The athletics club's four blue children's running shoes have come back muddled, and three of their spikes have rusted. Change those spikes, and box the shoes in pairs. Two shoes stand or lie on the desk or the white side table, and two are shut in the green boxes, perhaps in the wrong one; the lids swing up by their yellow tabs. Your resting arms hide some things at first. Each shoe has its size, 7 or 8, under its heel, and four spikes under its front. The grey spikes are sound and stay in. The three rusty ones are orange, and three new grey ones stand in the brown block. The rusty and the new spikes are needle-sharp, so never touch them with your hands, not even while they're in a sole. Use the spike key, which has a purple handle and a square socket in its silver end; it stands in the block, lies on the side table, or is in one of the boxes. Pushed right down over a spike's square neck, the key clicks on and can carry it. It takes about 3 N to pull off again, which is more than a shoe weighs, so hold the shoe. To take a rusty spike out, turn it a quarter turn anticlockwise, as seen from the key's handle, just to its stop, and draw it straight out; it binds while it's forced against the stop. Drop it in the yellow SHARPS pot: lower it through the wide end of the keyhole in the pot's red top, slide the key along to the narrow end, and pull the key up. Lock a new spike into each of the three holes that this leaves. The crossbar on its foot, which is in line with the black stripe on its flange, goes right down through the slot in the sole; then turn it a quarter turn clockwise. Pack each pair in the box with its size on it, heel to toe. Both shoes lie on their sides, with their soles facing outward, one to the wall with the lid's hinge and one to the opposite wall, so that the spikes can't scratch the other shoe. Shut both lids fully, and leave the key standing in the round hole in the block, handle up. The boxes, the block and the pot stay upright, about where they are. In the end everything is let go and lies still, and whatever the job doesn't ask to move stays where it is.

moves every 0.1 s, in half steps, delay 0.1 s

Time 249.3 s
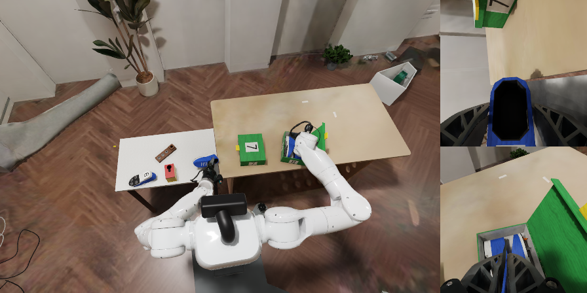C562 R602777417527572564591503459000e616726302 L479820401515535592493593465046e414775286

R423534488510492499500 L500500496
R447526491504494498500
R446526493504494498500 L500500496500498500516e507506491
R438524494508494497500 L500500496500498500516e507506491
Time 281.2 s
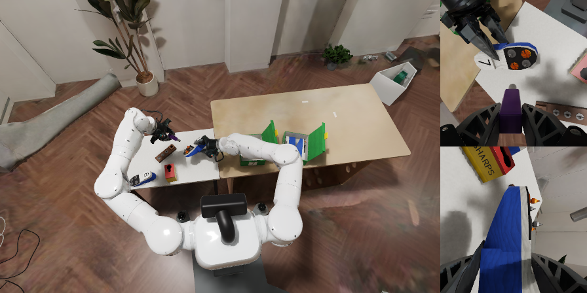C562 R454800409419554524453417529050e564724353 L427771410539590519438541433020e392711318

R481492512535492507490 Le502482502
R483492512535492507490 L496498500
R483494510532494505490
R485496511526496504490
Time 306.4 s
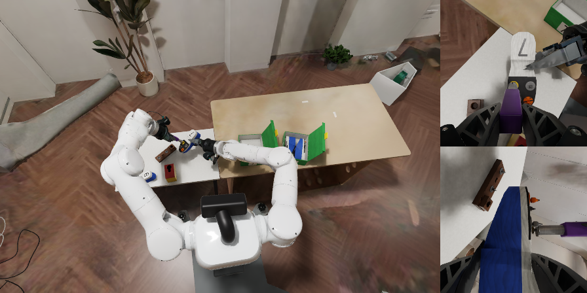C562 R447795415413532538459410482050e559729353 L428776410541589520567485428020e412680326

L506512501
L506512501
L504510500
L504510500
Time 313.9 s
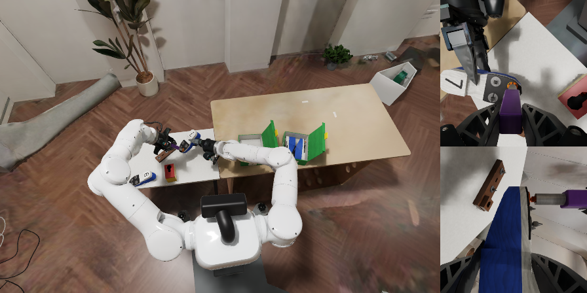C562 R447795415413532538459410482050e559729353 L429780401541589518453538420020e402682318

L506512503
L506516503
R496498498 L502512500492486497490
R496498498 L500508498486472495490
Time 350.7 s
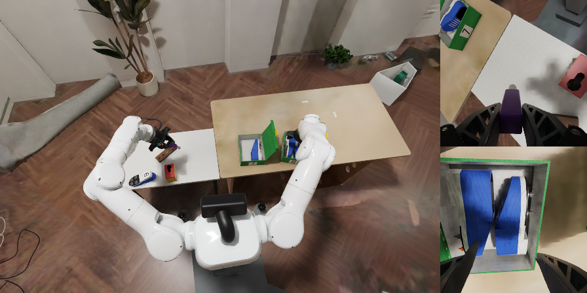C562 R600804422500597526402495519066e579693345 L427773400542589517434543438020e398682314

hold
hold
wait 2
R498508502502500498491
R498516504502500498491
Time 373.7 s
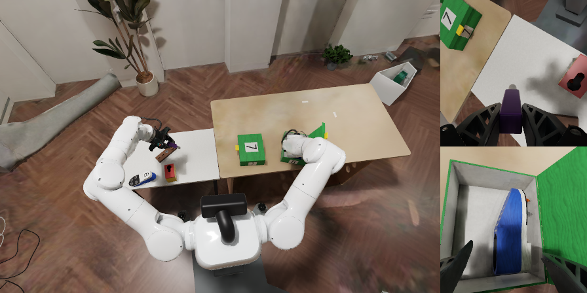C562 R604808409534587536594473479078e584685339 L427773400542589517434543438020e398682314

R500502496
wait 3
Re525510488
Re551522475
R496502502e561532468
R496500502e560538466
Re562544462
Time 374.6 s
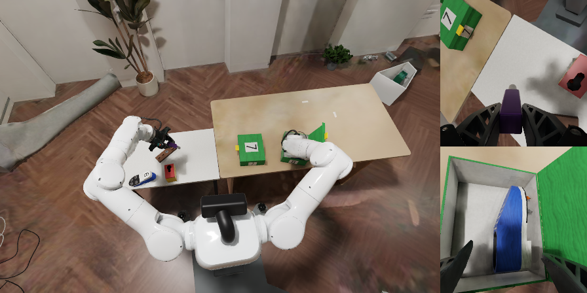C562 R604808409533587535594473479078e592690335 L427773400542589517434543438020e398682314

R506494505e558546463
R508494503
R512492503
R512492505
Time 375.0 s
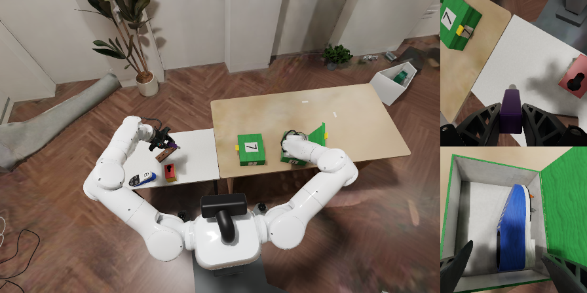C562 R604809409533588536594473479078e598694331 L427773400542589517434543438020e398682314

R508494503
R506496501
R504498500
hold
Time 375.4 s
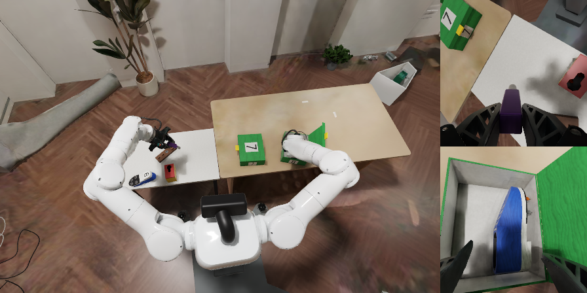C562 R604808409533587536594473479078e599695330 L427773400542589517434543438020e398682314

hold
hold
hold
hold
R504506504494502501486
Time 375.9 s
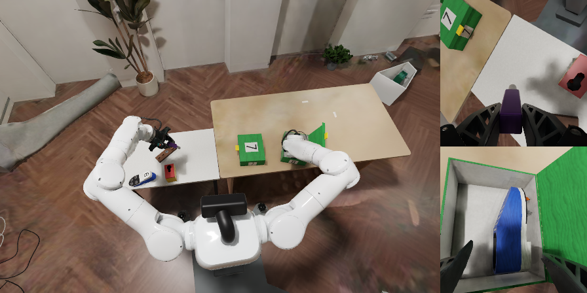C562 R604808409534587536594473479078e599696331 L427773400542589517434543438020e398682314

R507514509490504503486
R514530521482506504491
R521546528471508507500
R523548528482506502500
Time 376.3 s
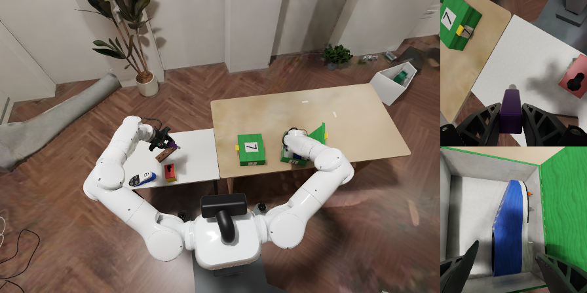C562 R607814411531593521594474479065e595699336 L427773400542589517434543438020e398682314

R520546522
R510538505
R506524505
R503516506
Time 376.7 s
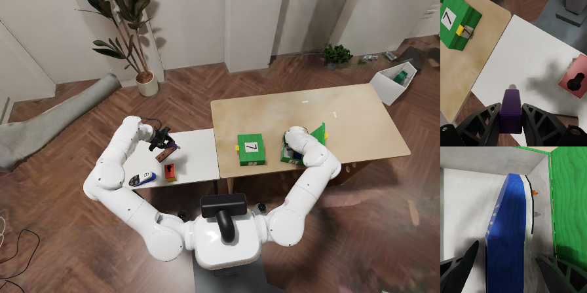C562 R610821414532593519594473478065e589706342 L427773400542589517434543438020e398682314

R503516506
R502510504500500500460
R500502504500500500460
R498498504500498500460
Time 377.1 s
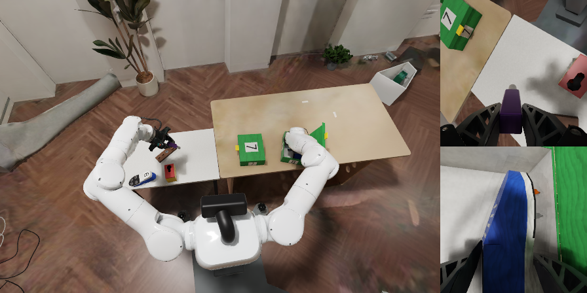C562 R611823414532593518594472478056e589708343 L427773400542589517434543438020e398682314

R498500504502498500460
R498500504502500500460
R492478497
R484458494
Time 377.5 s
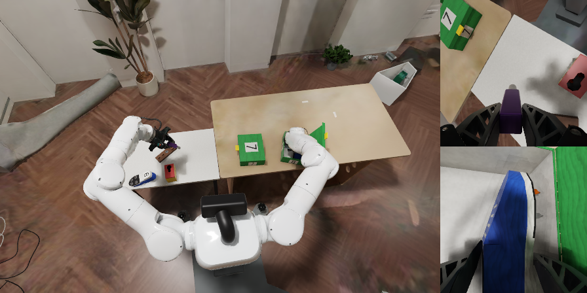C562 R610822414532593519594472479056e589706342 L427773400542589517434543438020e398682314

R490436501
R500428504
R509422509
R511420511
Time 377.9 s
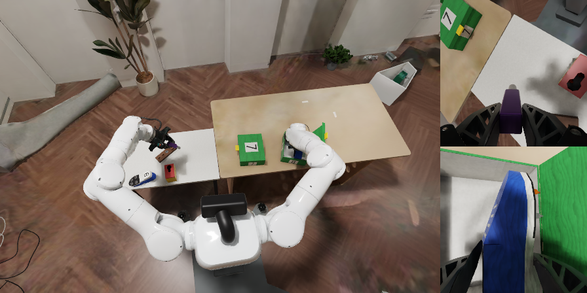C562 R609809413532593518594472479056e592700339 L427773400542589517434543438020e398682314

R507448509
R501478506
hold
hold
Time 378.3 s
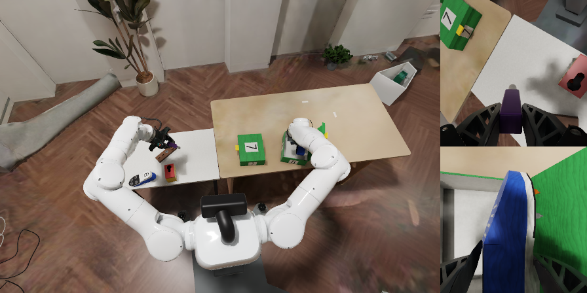C562 R610803414532593519594473479056e593696336 L427773400542589517434543438020e399681315

hold
R472494499502484504490 L523500488485504509490
R444492497503468508490 L545500474472508515490
R426490495505462511490 L559500474468510521490
R426488495507462509490 L557504471466510521490
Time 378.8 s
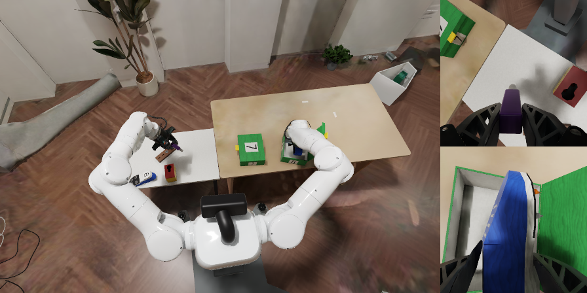C562 R602802414524594526597477495056e596694333 L434773395534594501430527434020e405679320

R426488495507462509490 L534504485481506512490e533506531
R426490495507462509490 L512504499495502506490e499514508
R428492495509462507490
R426492493509462507490
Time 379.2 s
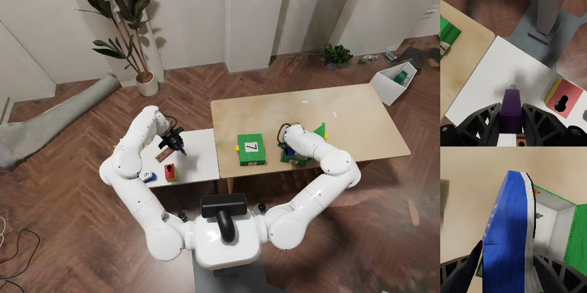C562 R587800413511593536596481521056e599691329 L439773393529595493427517434020e411679324

R426492493510464505490
R426492495512464503490
R426492493514462503490 Le486512497
R427494491514462503490 Le484514496
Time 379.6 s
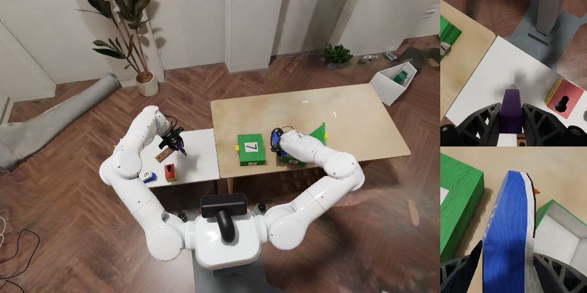C562 R574799412499590543589481542056e601690326 L439773393528596493427517434020e411679324

R426494493514464503490
R426496493516464504490
R426496493518464502490
R427498491516466500490
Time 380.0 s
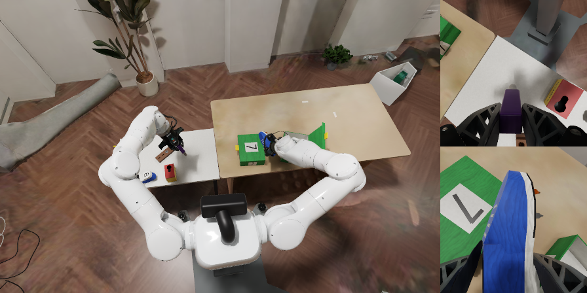C562 R558798411484583553574475563056e601690326 L439773393529595493427517434020e409681324

R427498491518466500490
R425498491520464498490
R427502489520466498490 Le486512497
R427504489520466498490 Le486514497
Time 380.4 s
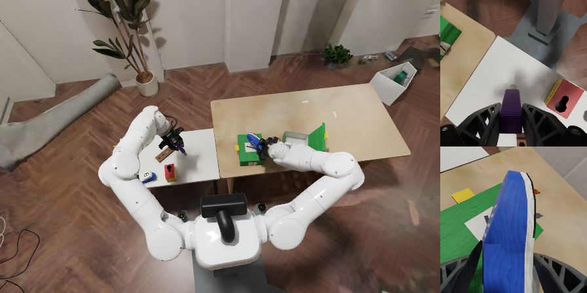C562 R545797411473577558559465573056e600690327 L439773393528596493427517434020e409681324

R425502489520468498490
R423500490522468496490
R423502490524468496490
R423504488524470496490
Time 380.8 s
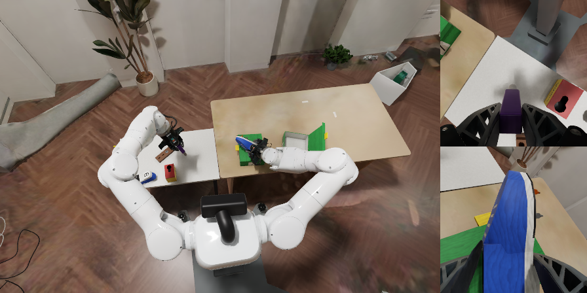C562 R529796410459566564538449577056e595692333 L439773393529595492427517434020e407682324

R425506487524470496490
R421504488526470497490
R425506491526472497490
R425504491528474497490 Le490512497
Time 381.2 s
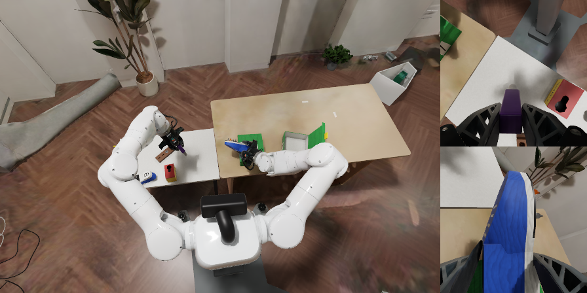C562 R515796408448554566521433571056e588695340 L439773393529595493427517434020e407683324

R425504491529476495490 Le488512497
R425506489529476495490
R423506490531476495490
R425508491533478495490
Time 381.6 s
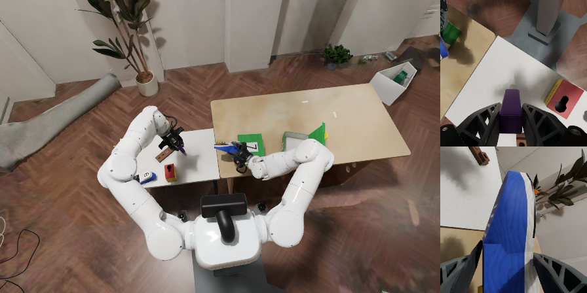C562 R502796407440543567509420559056e580700346 L439773393529595492427517434020e406684324

R423508490533478495490
R425508491533480495490
R425508491535482495490
R423508488535482495490
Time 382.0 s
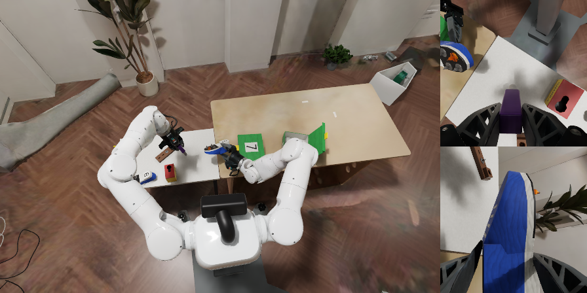C562 R486797406431527567498406535056e568709353 L439773393529596493427517434020e406684324

R423508488535482495490
R423506490535484495490
R429508491533488495490 Le492510499
R439508490528490497490 Le492510499
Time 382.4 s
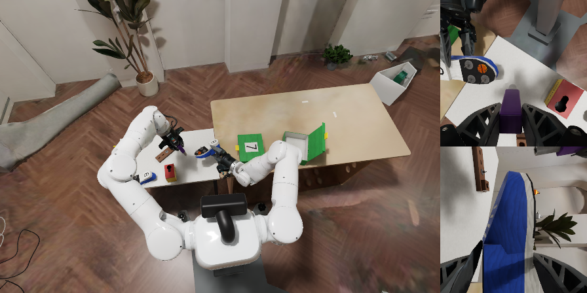C562 R472798405425513565491401511056e557718355 L439773393528596493426516434020e406684323

R451506491522492498490
R470504495512494499490
R474502496512496501490
R474500497514496501490
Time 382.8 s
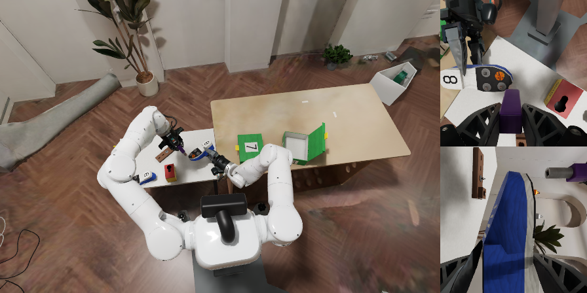C562 R466799404423506564490400498056e550724355 L439773393529596492427517434020e405685323

R473504493510494499490
R476500496508496499490
R480500496510498499490
R480502496510498501490
